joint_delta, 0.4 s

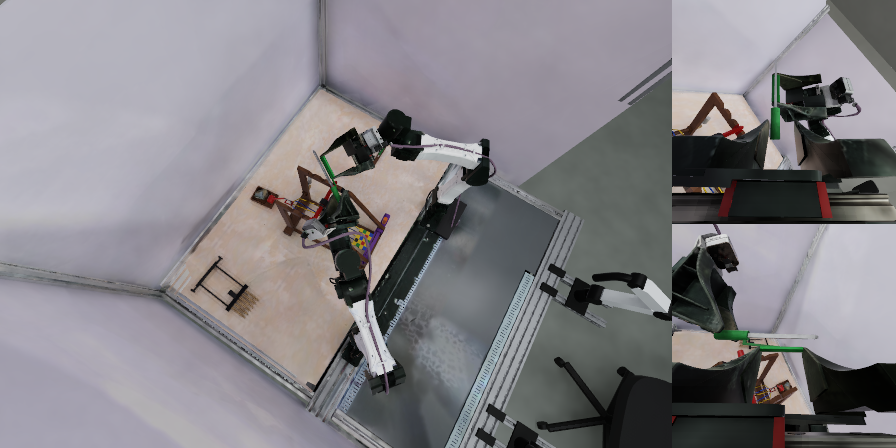R joints 24 83 88 10 -45 -16, 354 -37 490, 35 91 20, 82 -40 41, 63. L joints -38 67 72 7 6 -49, 290 28 479, 71 -67 21, -58 -38 72, 37. Camera 128 300 1298, 15 -24 -96, -84 -54 1

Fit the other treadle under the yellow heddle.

R502496498501508498490 L502500491479507497499
